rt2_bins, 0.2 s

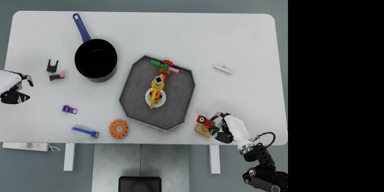R 314 -253 48, 23 84 -49, 97 -26 0, 27, tips -54 113 196, -55 177 187, -64 128 153, -84 130 144, -104 131 134. L 402 389 148, -11 -63 -77, 99 -17 0, 33, tips 39 124 192, 44 184 194, 56 131 159, 76 135 150, 96 137 141. Camera 181 -6 993, 24 0 -97, 2 -100 0

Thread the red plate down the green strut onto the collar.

0 129 128 124 128 128 128 255 128 128 128 128 128 128 128 128 128 128 128 128 128 128 128 128 128 128 128 128 128 147 128 128 128 128 128 128 128 128 128 128 128 128 128 128 128
